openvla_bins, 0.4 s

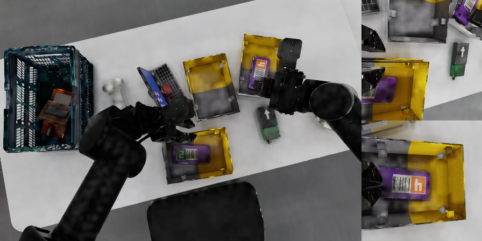R 267 -118 821, 4 -22 98, 99 12 -1, 0. L 29 32 769, 60 15 79, 17 94 -31, 24. Camera 853, -1 -12 -99

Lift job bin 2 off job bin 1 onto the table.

128 128 128 128 128 128 0 131 129 132 129 128 129 0
